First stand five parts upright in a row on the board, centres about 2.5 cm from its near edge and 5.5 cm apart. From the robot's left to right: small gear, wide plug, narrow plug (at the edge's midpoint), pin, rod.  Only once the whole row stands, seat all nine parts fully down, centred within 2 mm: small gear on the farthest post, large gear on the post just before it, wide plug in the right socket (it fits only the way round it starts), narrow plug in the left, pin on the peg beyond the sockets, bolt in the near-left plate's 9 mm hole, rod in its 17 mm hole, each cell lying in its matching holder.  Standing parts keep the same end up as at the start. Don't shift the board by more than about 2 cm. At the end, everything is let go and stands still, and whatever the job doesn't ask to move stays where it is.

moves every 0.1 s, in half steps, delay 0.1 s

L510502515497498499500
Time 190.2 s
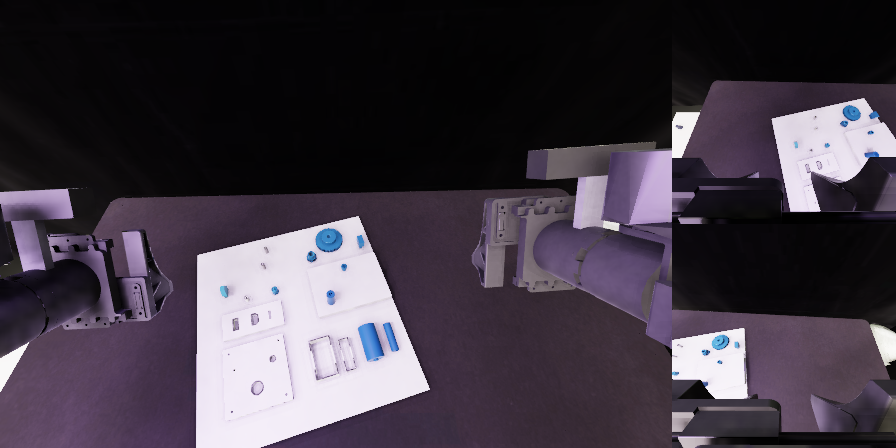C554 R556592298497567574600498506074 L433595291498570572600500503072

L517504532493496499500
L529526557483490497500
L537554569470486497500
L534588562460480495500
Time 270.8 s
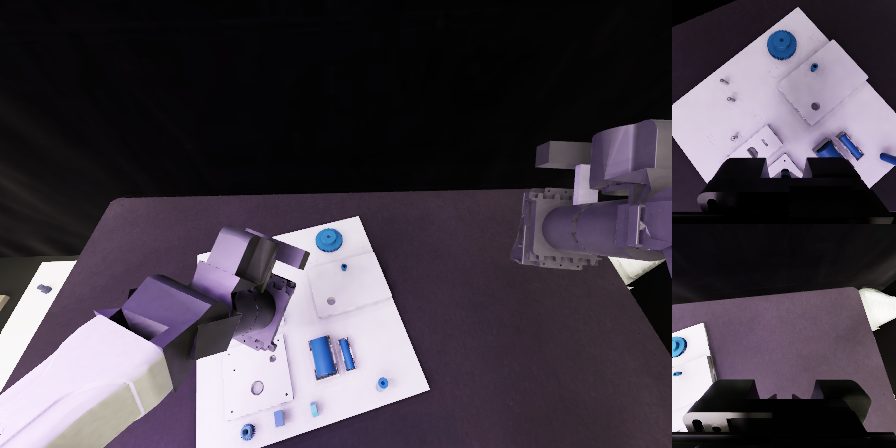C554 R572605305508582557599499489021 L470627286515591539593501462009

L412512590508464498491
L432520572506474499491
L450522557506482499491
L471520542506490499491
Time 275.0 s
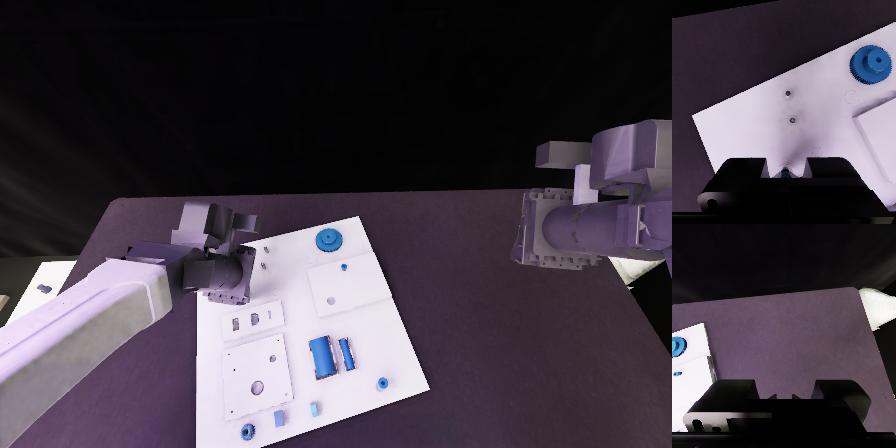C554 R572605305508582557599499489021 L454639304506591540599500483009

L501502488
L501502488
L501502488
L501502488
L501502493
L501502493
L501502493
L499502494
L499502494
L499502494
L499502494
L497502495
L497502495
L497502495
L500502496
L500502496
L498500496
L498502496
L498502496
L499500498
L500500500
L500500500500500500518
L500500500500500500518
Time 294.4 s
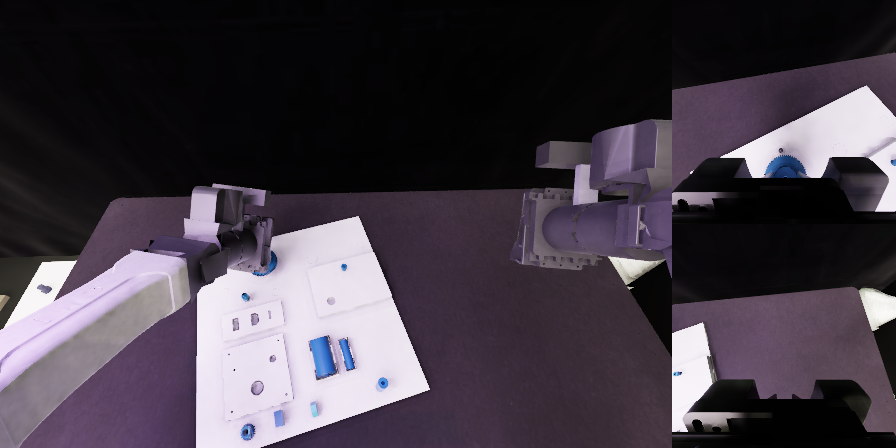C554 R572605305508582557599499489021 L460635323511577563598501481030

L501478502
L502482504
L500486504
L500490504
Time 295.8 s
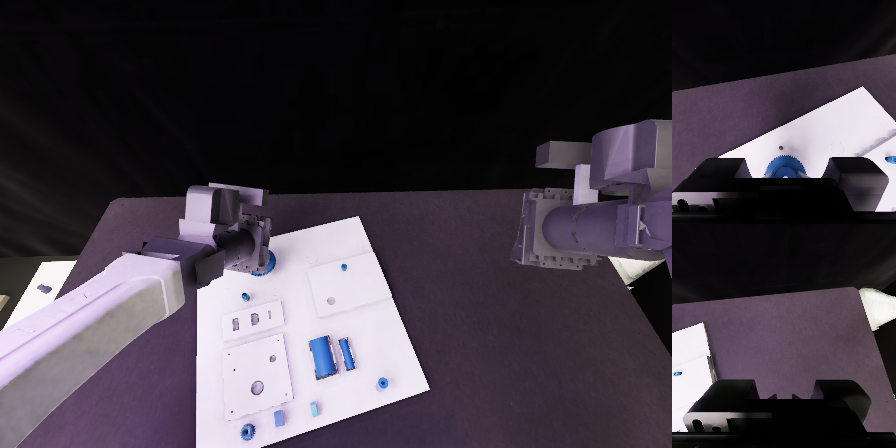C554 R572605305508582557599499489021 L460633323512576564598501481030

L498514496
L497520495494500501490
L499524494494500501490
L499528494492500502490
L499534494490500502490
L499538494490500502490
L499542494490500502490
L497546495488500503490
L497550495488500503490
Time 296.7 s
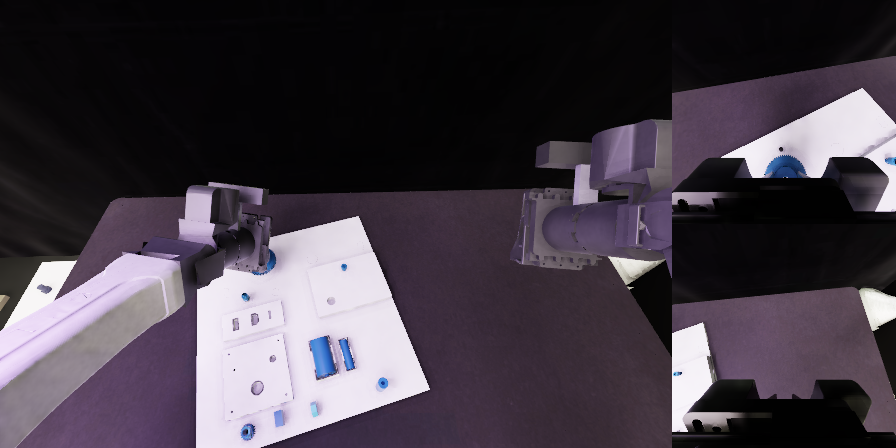C554 R572605305508582557599499489021 L460633323512575565598501481030

L498550496488500503490
L498542496490500502490
L498538496492500502490
L498534496492500502490
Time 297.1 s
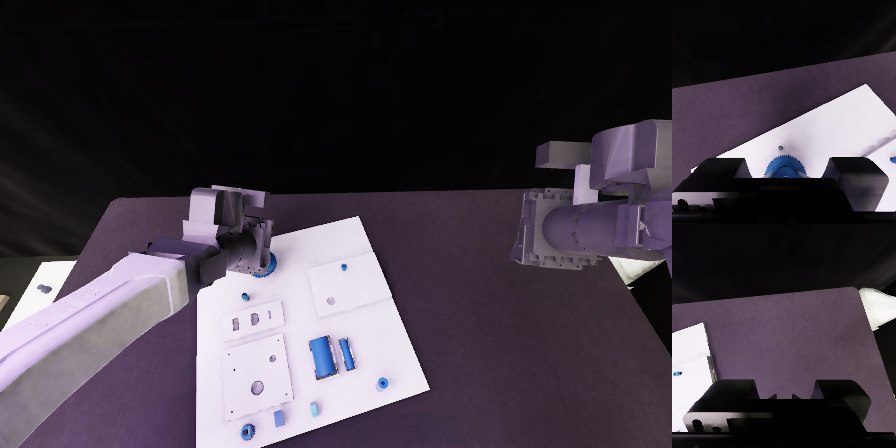C554 R572605305508582557599499489021 L460635323511576563598501481030

L498534496492500502490
L498534496492500502490
L498530496494500501490
L499522494494500501490
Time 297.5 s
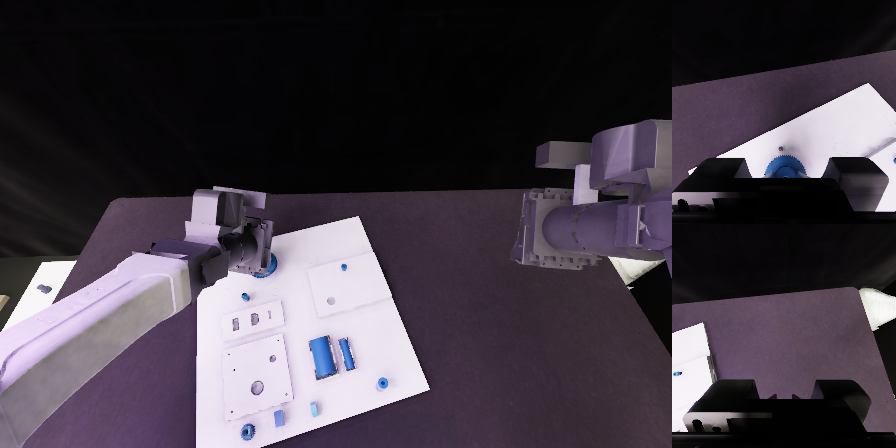C554 R572605305508582557599499489021 L460637323511577563598501481030

L499512494
L499506494
L500506496
L500506496
L498506496
L498506496
L500506496
L500504496
L498504496
L498504496
L499504498
L499504498
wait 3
L500500500
hold
L501500502500500500514
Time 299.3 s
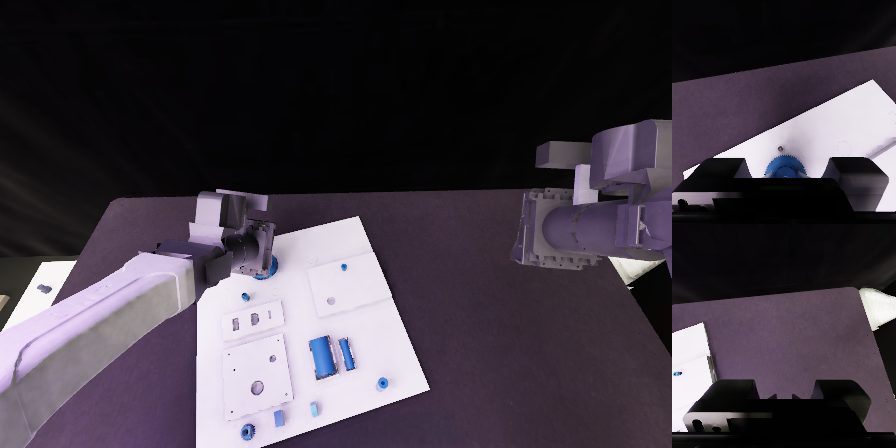C554 R572605305508582557599499489021 L460639323511578562598501481030

L501498502500500500513
L501498502502500499510
L503488512506500499500
L502490510506500499500
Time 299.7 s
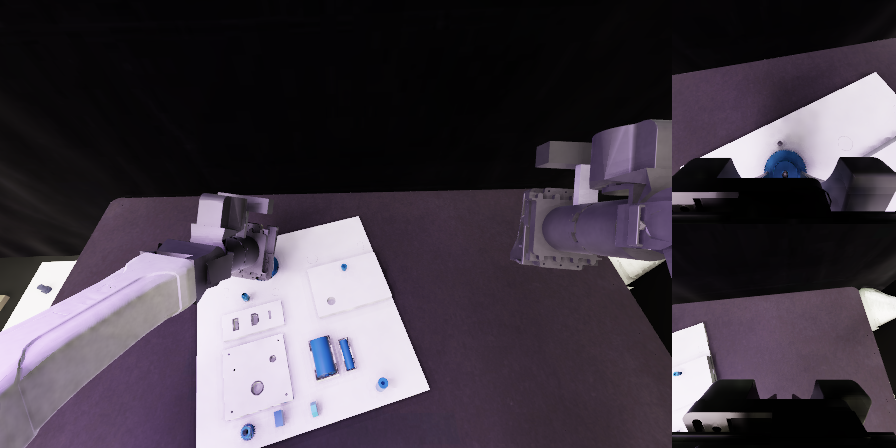C554 R572605305508582557599499489021 L460640321511580559598501481042

L501490511506500499500
L500490509
L501492506
L502486504
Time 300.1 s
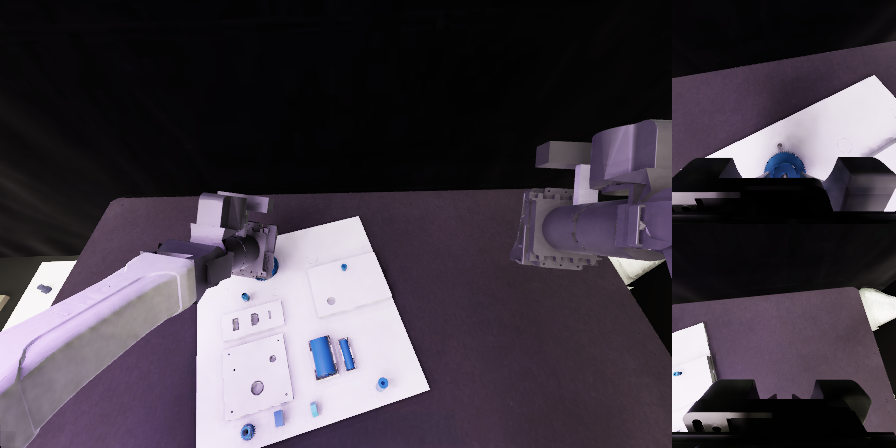C554 R572605305508582557599499489021 L460640322511579560598501481042

L501478502504500500500
L499470503506500499500
L498462501508500498500
L498448501508500498500
L500432500508500498500
L521420499506502499493
L543410506506506499493
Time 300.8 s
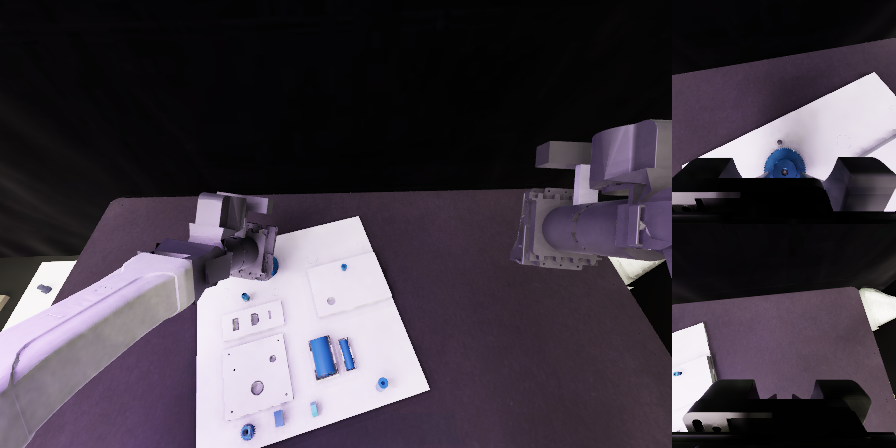C554 R572605305508582557599499489021 L460639320511581558598501481040

L578410512507514501500
L609420510506520499500
L622442506500526500500
L624470501492528502500
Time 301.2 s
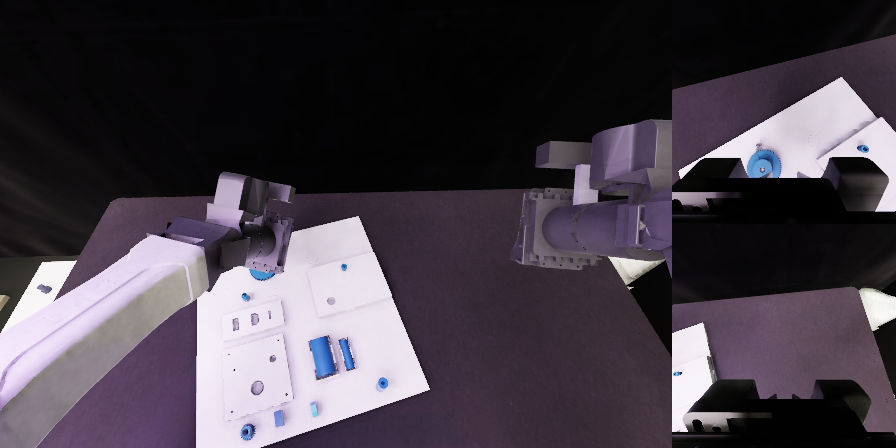C554 R572605305508582557599499489021 L472630319515582556596502472034

L620490496486528504500
L619496494486528504500
L610494499492524502500
L598494502496520500500
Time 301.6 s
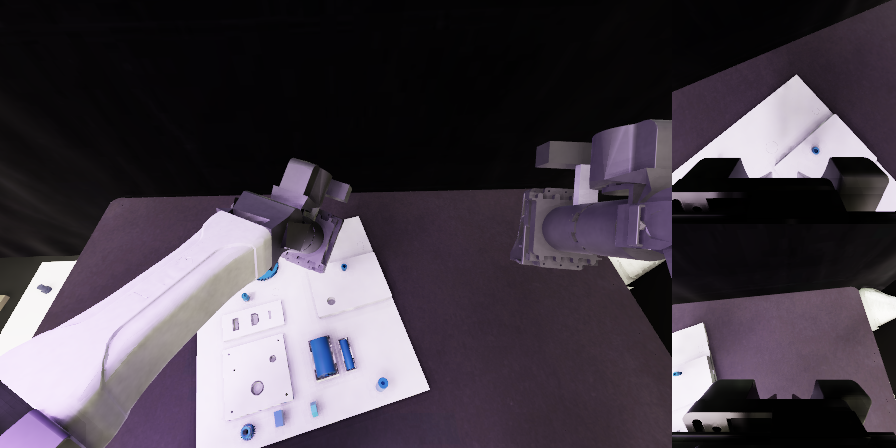C554 R572605305508582557599499489021 L491630317519588544590502457034

L570502502497514499500
L546512505499510498500
L524506504499506498500
L513496505
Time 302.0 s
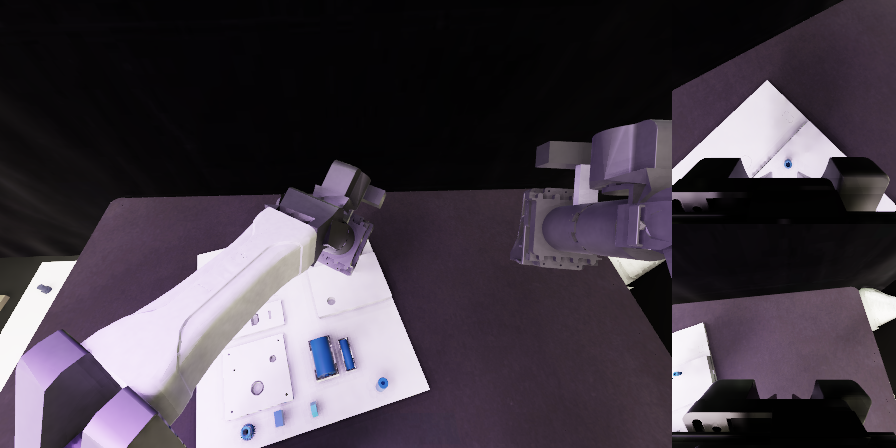C554 R572605305508582557599499489021 L502634317521589540587502451034

L514484507505504496500
L514480507505504496500
L512480506505504496500
L514480507505504496500
L512482506505504496500
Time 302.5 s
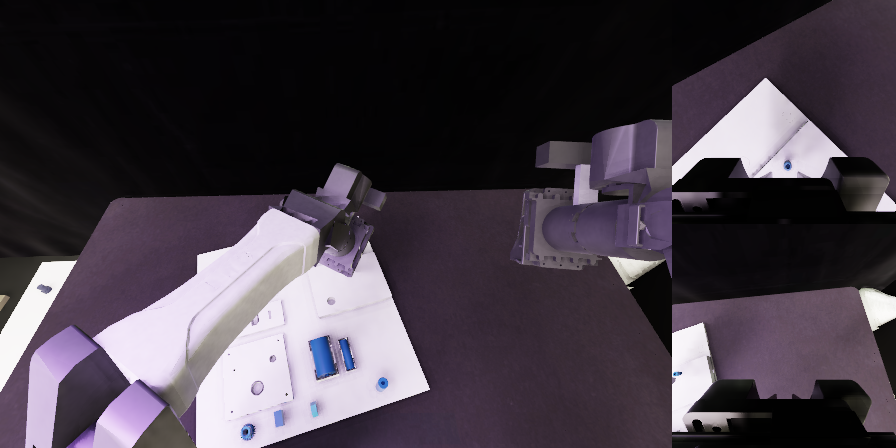C554 R572605305508582557599499489021 L502635317521589540587502451034

L509484505
L504492500
L503492501
L503492501
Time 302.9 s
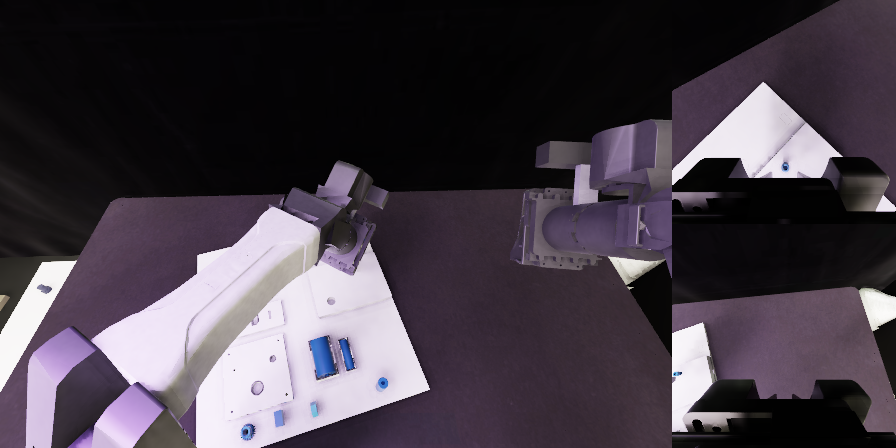C554 R572605305508582557599499489021 L503634317522589540586501449034

L501492502
L501492502
L501494502
L501494502
L501494502
L500494500
L500494500
L498496501
L500496500
L500496500
L500496500
L500496500
L500496500
L500496500
L500496500
L502502504
L503510507
L504520509
L503530507
L502540504
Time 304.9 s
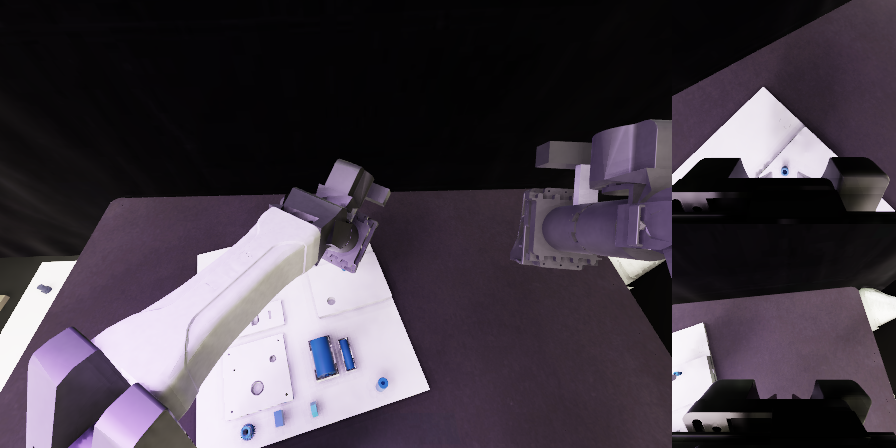C554 R572605305508582557599499489021 L504633319524587543586501449034

L496550497495500503500
L494552492491500504500
L490554485488500508500
L489556481486500509500
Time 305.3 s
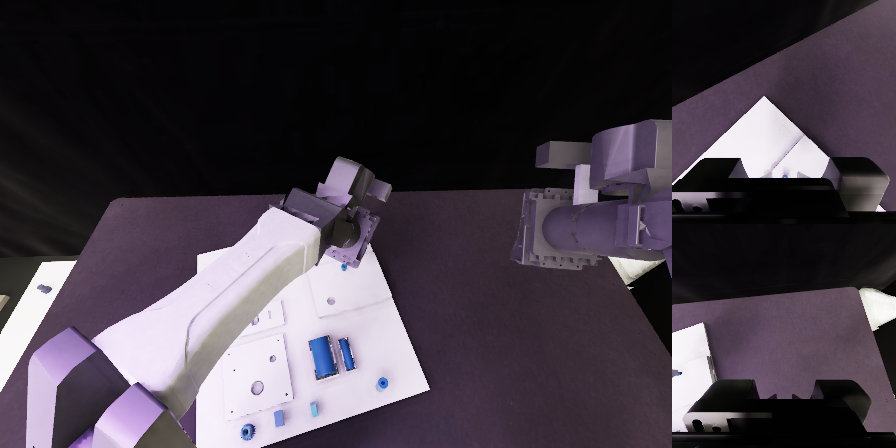C554 R572605305508582557599499489021 L506632321526585546586501449034

L487554482486500509500
L487554482486500509500
L487554482486500509500
L487554482488500508500
L490548485490500507500
L494532492493500503500
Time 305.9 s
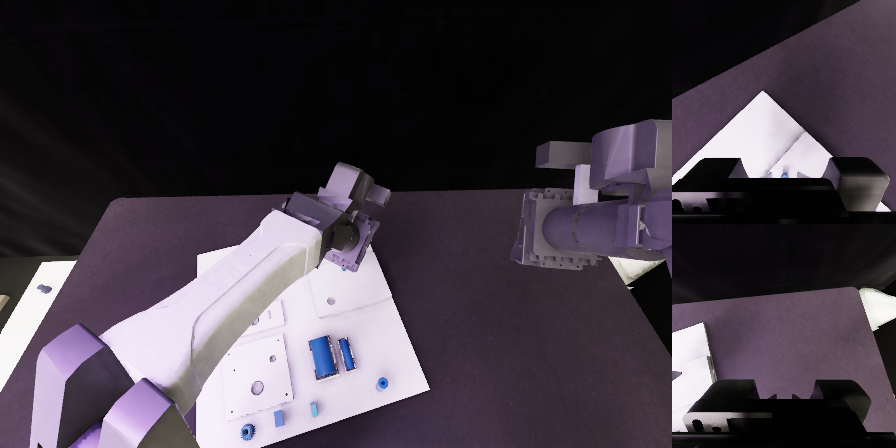C554 R572605305508582557599499489021 L505636320524587543586501449034

L497512499
L501496502
L501494502
L501492502
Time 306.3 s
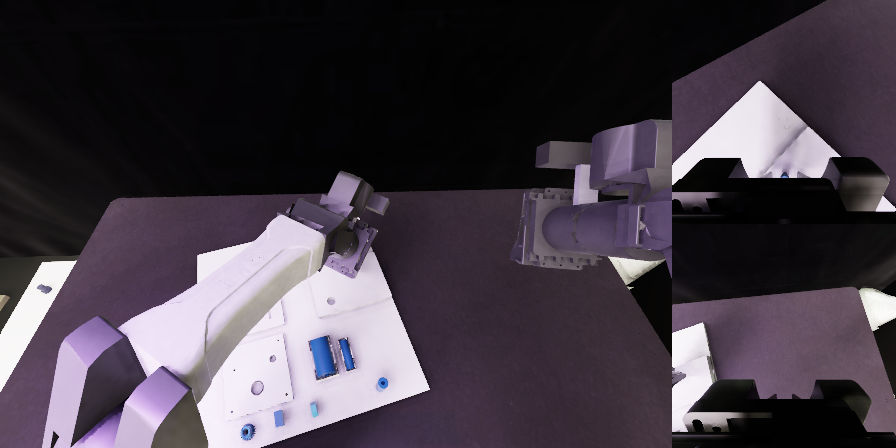C554 R572605305508582557599499489021 L504639319523589541586501449034

L501494502
L501494502
L501494502
L501494502
L501494502
L501492502
L501494502
L501496502500500500475
L500498500500500500475
L501498502500500500478
L500498500500500500491
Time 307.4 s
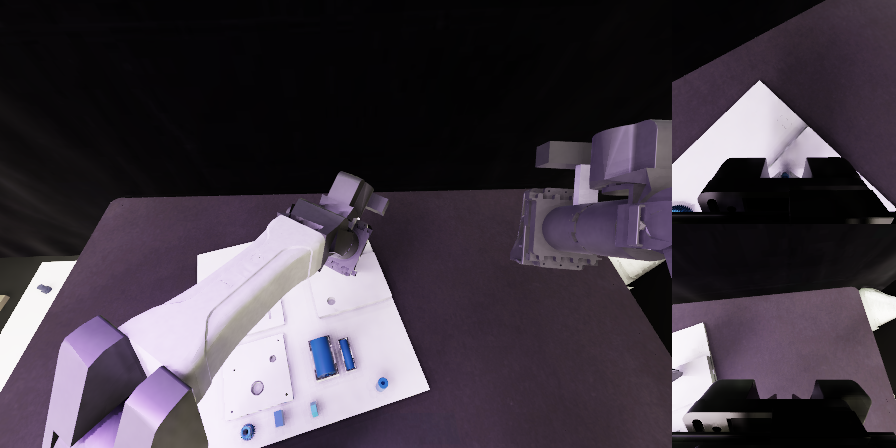C554 R572605305508582557599499489021 L504640319523589540586501449009

L500498500500500500491
L500498500500500500491
hold
L501488502502500499491
L502478504504500498491
L502468504507500497491
L503458505509500496491
L501448502509500496491
L501442502509498496491
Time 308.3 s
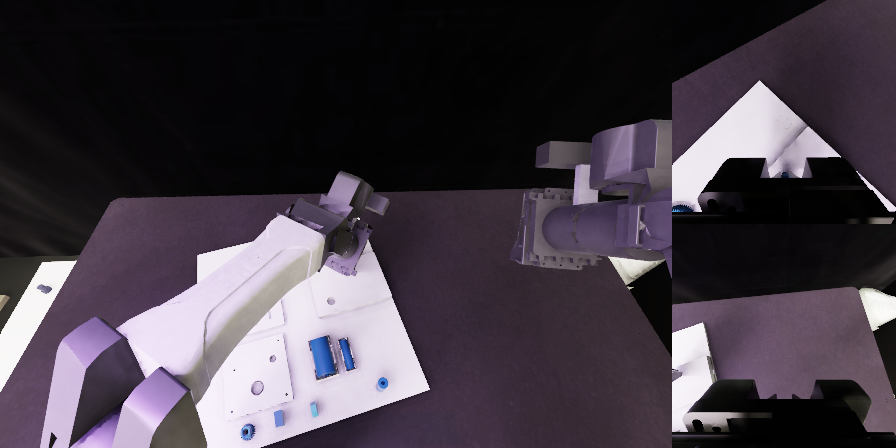C554 R572605305508582557599499489021 L504639319523588541586501449009

L497438499508498494491
L496438497508498494491
L489438490506498495491
L482444482
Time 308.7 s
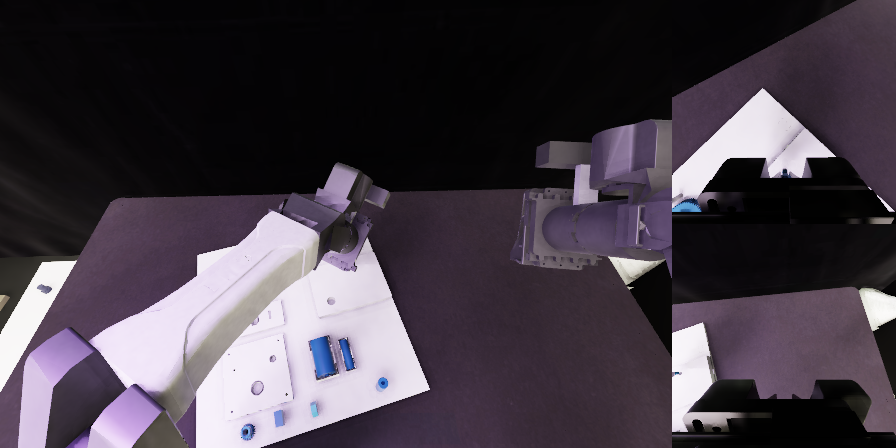C554 R572605305508582557599499489021 L504633319525586544586501449009

L463458454499496498491
L443470432498494496491
L428478414499492494491
L421478413500490491491
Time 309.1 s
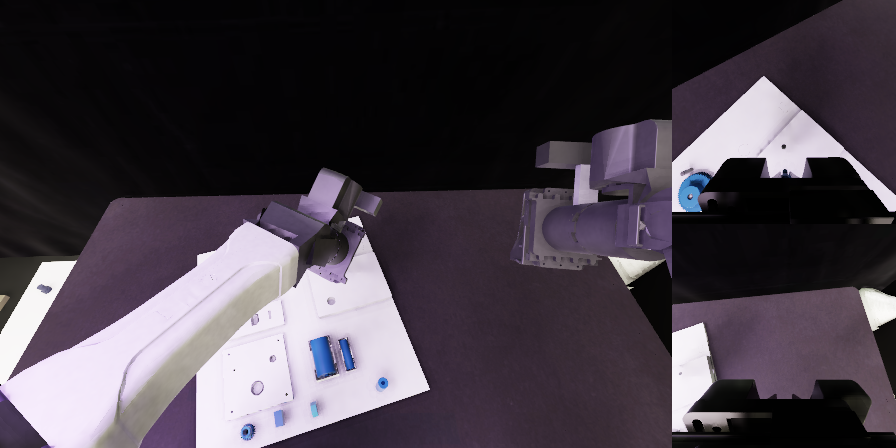C554 R572605305508582557599499489021 L499629309525587542586500449009

L420480410498490490491
L421484409498490490491
L423490408498490490491
L425494407498490490491
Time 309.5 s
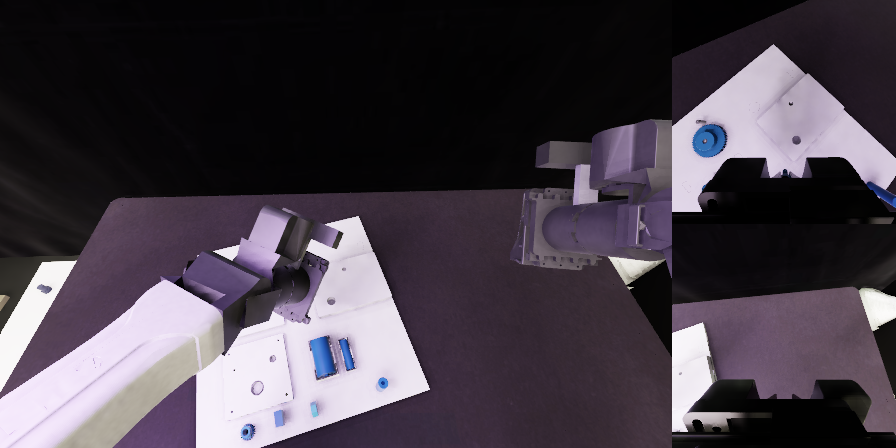C554 R572605305508582557599499489021 L485628293527587542588496452009

L437500424498492492491
L449506438498492492491
L465514459499496494491
L475518470
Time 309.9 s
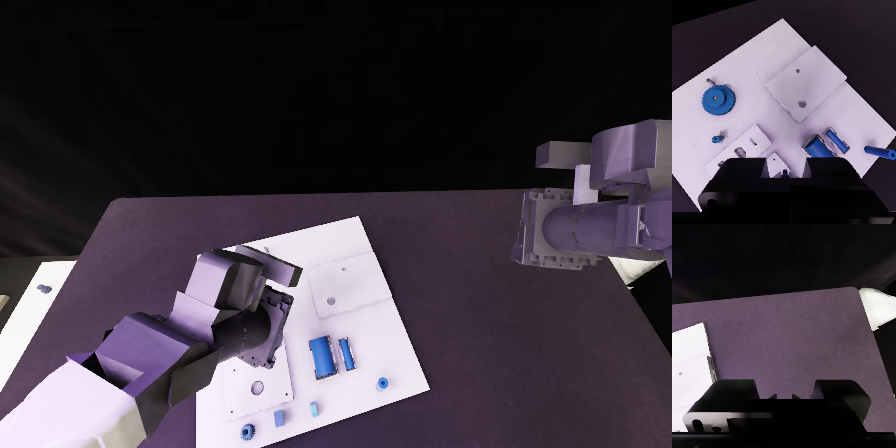C554 R572605305508582557599499489021 L474629279528587541589492456009

L486526484
L490532494
L492526497500498500491
L492518497497498504491
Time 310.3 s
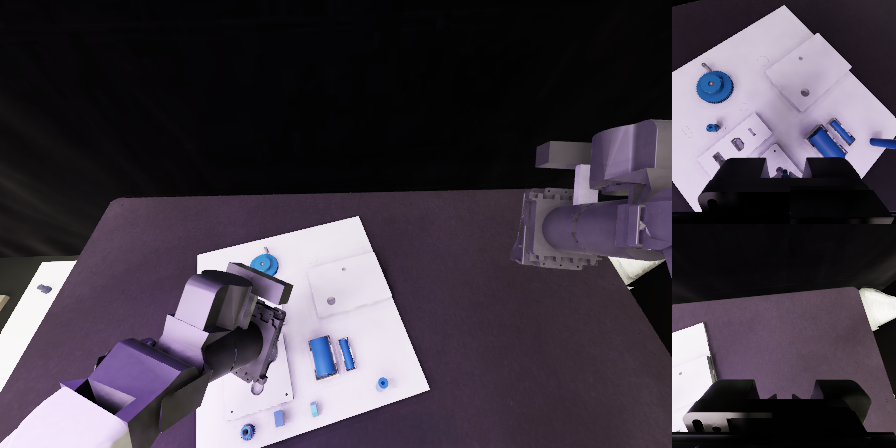C554 R572605305508582557599499489021 L472634276530586541589490456009

L493514499
L494514501495498504491
L493520499494498505491
L493522499492498506491
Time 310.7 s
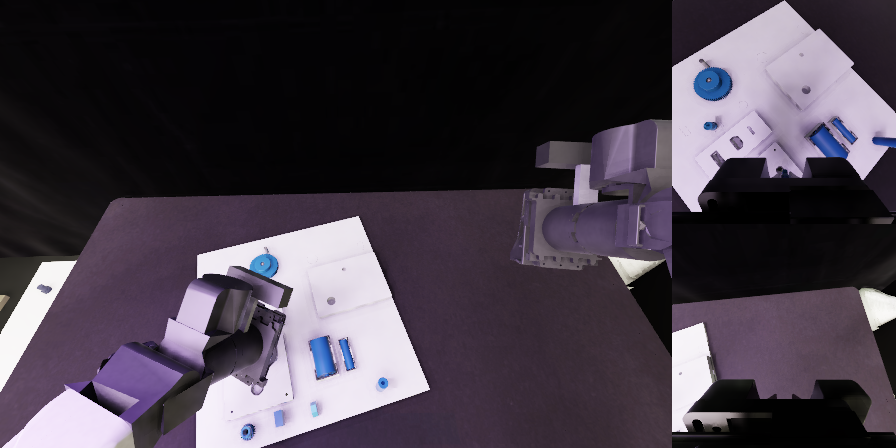C554 R572605305508582557599499489021 L472635276530586541589490456009

L493518499494498505491
L494512501
L494508501
L495508503
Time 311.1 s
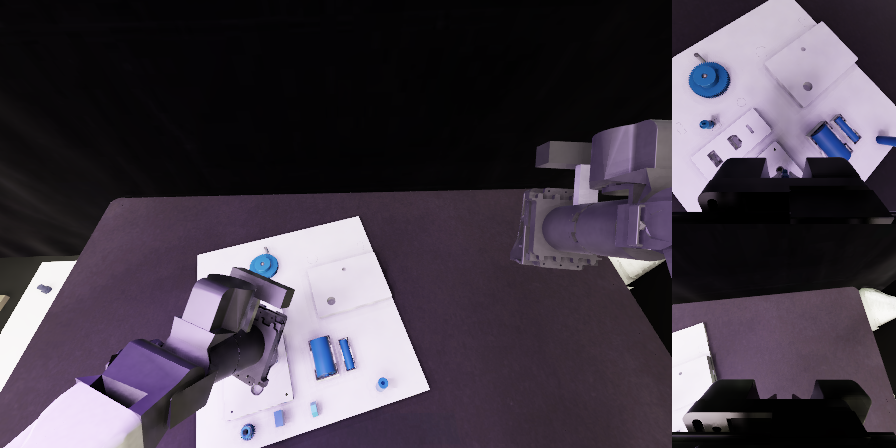C554 R572605305508582557599499489021 L472637275529587539589490456009

L494508501
L495506503
L495502503
L495500503
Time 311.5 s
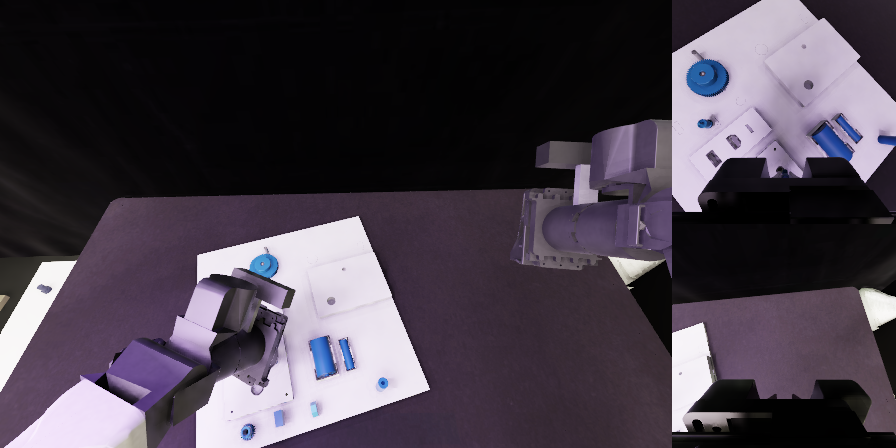C554 R572605305508582557599499489021 L472637275528588538589490456009

L497500504
L497500504
L497500504
L497500504
L497500504
L496500502
hold
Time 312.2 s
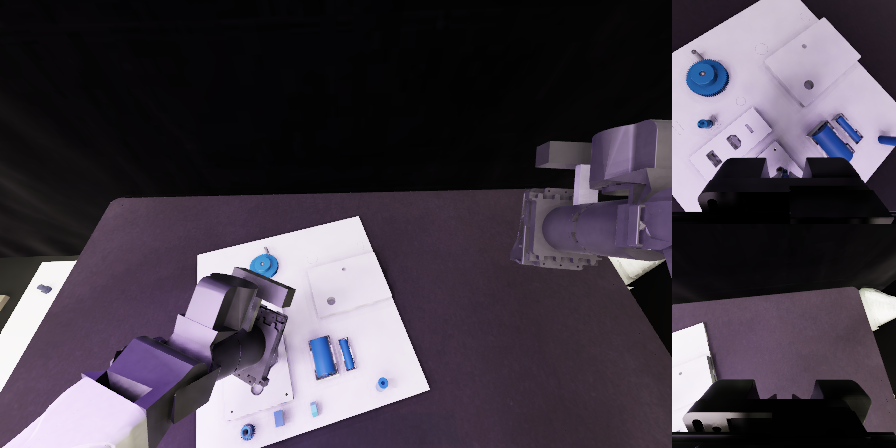C554 R572605305508582557599499489021 L472637275528588538590490457009

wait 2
L495500503
L492500506500496500491
L490502507
L490502507500496500491
L491500504500496500491
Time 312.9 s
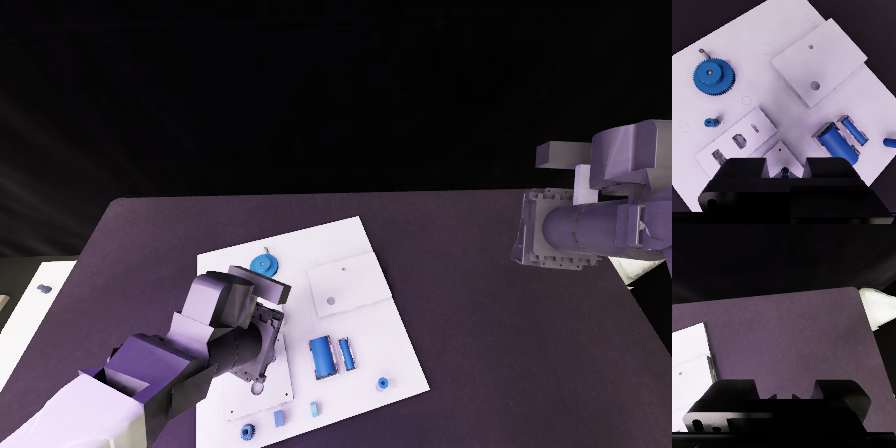C554 R572605305508582557599499489021 L470638276527588538591490459009

L489500505
L487500506502494499491
L486500507501494502491
L485502505502494504491
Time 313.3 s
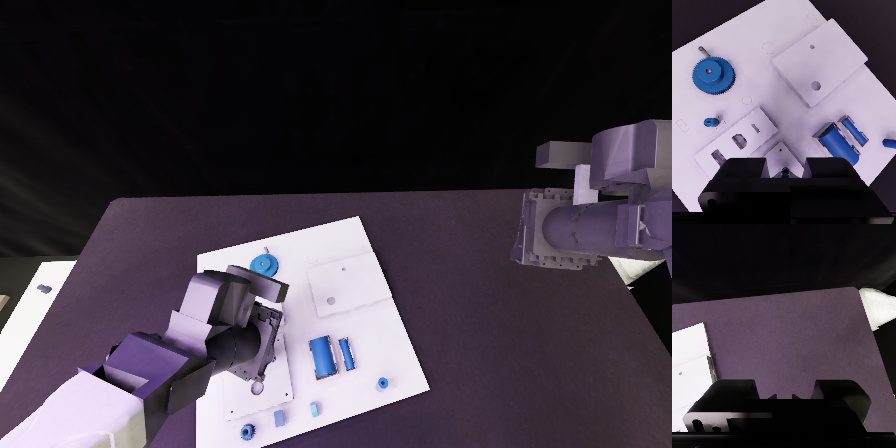C554 R572605305508582557599499489021 L470638276528588538591488459009

L485506505501496506491
L491508504503498512491
L498510501506500517491
L500512500508500521491
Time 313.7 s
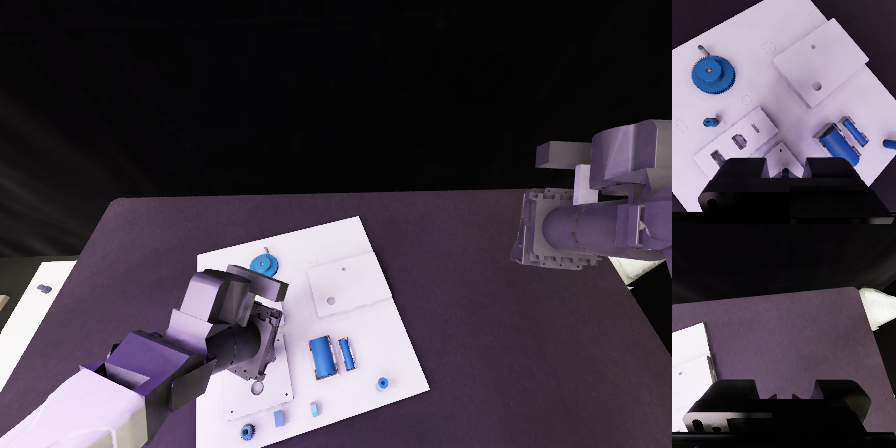C554 R572605305508582557599499489021 L470638276528589537591489459009

L502510499508500523491
L500506500506500517491
L498502501505498511491
L500500500504498505491
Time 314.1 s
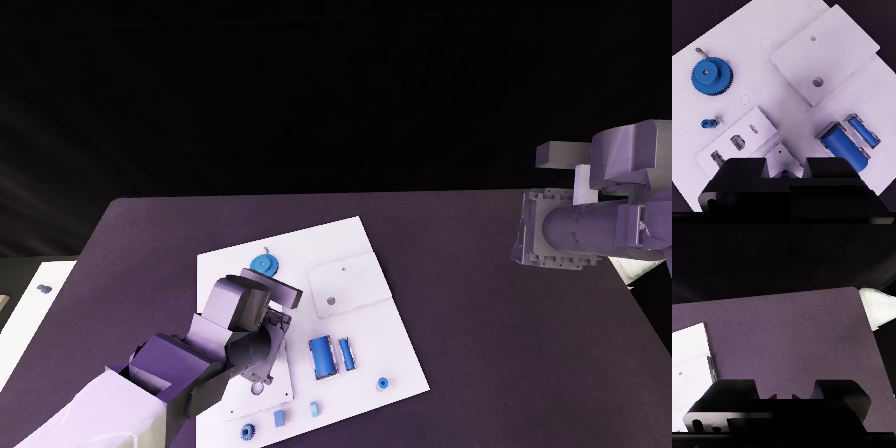C554 R572605305508582557599499489021 L471640276520590539591499458009

hold
hold
hold
hold
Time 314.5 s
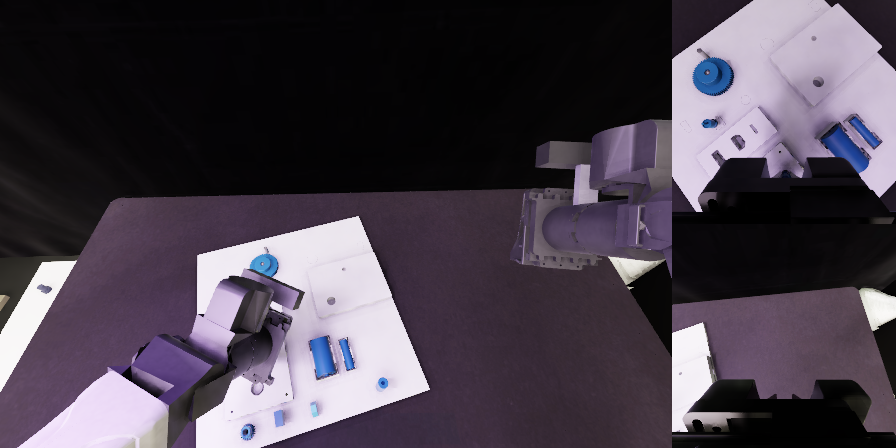C554 R572605305508582557599499489021 L471640276519590540591500458009

hold
hold
hold
hold
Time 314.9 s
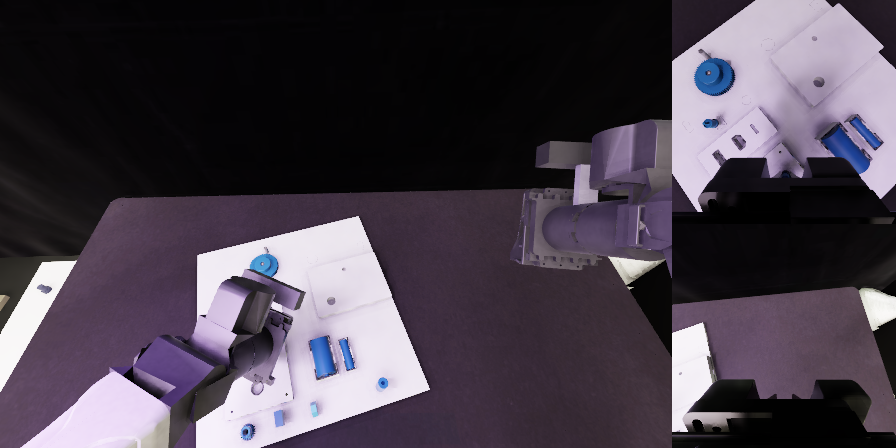C554 R572605305508582557599499489021 L471640276518590541591501459009

L499500498500500500518
L499500498500500500518
L499500498500500500517
L505498497
L508496498499504494500
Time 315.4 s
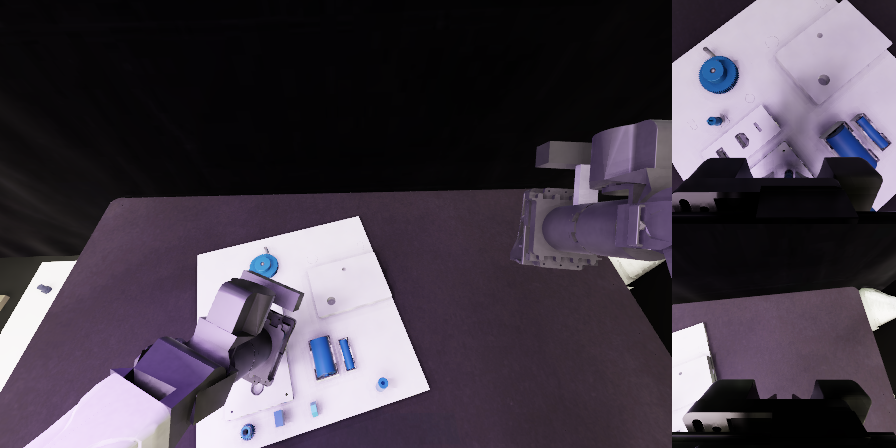C554 R572605305508582557599499489021 L469641276515590541591503460028

L510496498497504495500
L508496498
L506496499
L504488500503502496500
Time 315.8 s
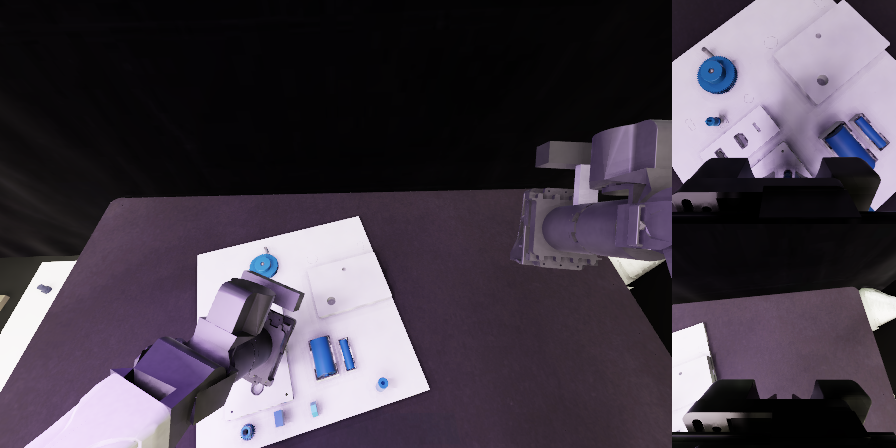C554 R572605305508582557599499489021 L470641276516590541591502459027

L503480501
L500472500507500497500
L500468500507500497500
L499456498
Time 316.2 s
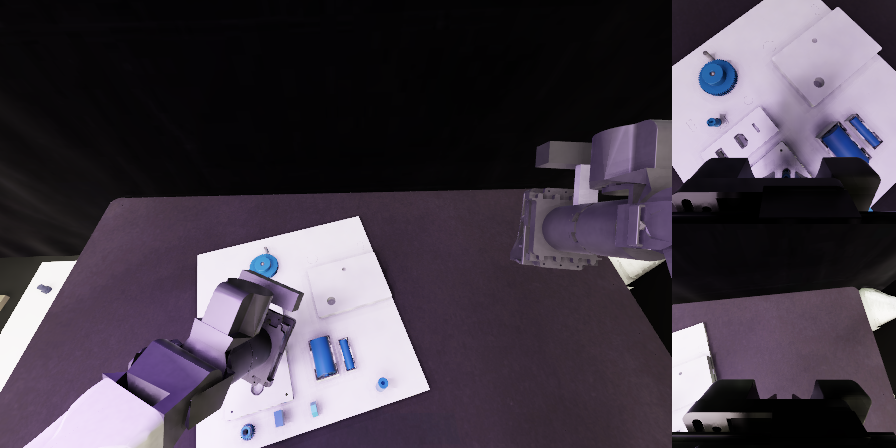C554 R572605305508582557599499489021 L470638276518589543591501459027

L498450496
L507448488503490496507
L518442482506480495507
L520454468505466496505
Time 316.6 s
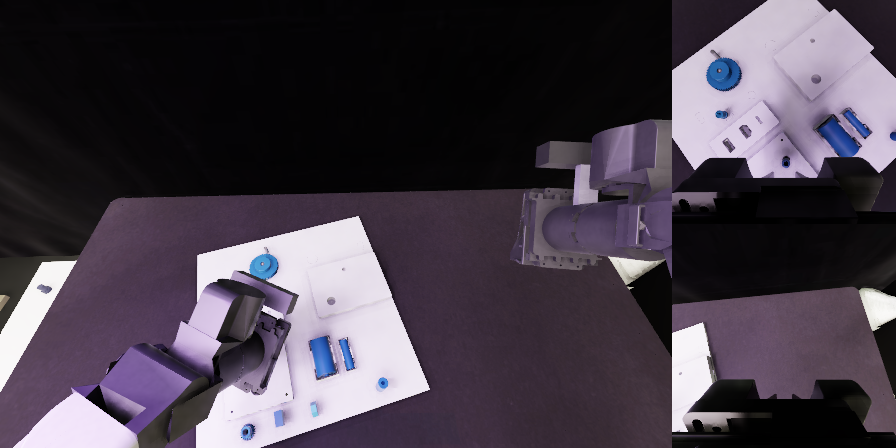C554 R572605305508582557599499489021 L469634272517590541592501460031

L522468463505454496500
L517478465503446496500
L512486464501440497500
L507492463501438497500
